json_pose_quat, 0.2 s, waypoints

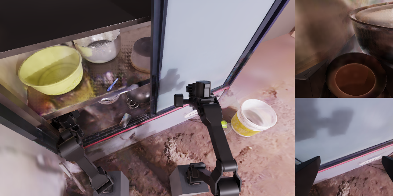R 349 -230 276, 75 1 -66, 0 -100 -1, 86. L 394 535 94, 65 73 -23, 72 -68 -13, 65. Camera -98 18 932, 57 -4 -82, -8 -100 -1
{"right": {"position": [0.349, -0.230, 0.276], "rotation": [0.005, -0.910, 0.004, -0.415], "gripper": 0.086}, "left": {"position": [0.394, 0.535, 0.094], "rotation": [0.291, -0.736, -0.274, -0.546], "gripper": 0.065}}

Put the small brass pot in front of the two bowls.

{"right": {"rotation": [0.005, -0.910, 0.005, -0.415]}, "left": {"position": [0.394, 0.532, 0.096], "rotation": [0.283, -0.742, -0.263, -0.548], "gripper": 0.058}}
